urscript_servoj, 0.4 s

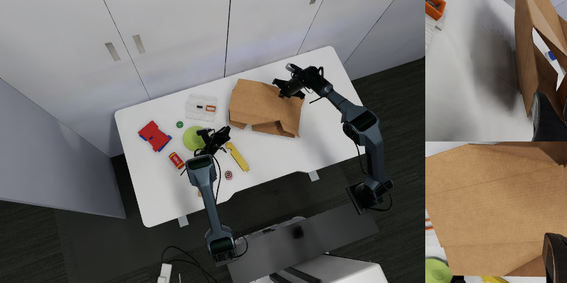R joints 14 131 -112 9 61 54, 495 -146 218, 18 19 -97, -65 -72 -26, 0. L joints -5 150 -68 53 -65 -63, 460 113 84, 57 -77 -30, -31 -54 79, 17. Camera 48 321 1455, 26 -9 -96, -32 -95 0
servoj([0.2426, 2.2841, -1.9556, 0.1484, 1.0610, 0.9359]) # right
rq_move(255) # right
servoj([-0.0787, 2.6184, -1.1903, 0.9200, -1.1424, -1.1068]) # left
rq_move(212) # left

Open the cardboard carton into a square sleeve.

servoj([-0.0685, 2.6435, -1.2070, 0.9017, -1.1633, -1.1069]) # left
rq_move(209) # left
